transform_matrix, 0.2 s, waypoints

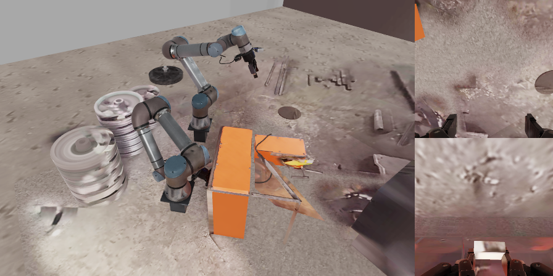R 218 -147 56, 82 0 -57, 0 100 0, 38. L 372 375 565, 48 -1 -88, 2 100 0, 87. Camera 323 -1161 1316, -14 74 -65, 98 18 0
right matrix: -0.572 0.003 0.820 0.218 0.000 1.000 -0.004 -0.147 -0.820 -0.002 -0.572 0.056; gripper: 0.038
left matrix: -0.875 0.024 0.483 0.372 0.020 1.000 -0.013 0.375 -0.483 -0.002 -0.875 0.565; gripper: 0.087

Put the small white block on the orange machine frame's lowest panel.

right matrix: -0.563 0.004 0.826 0.237 0.001 1.000 -0.004 -0.153 -0.826 -0.001 -0.563 0.051; gripper: 0.000
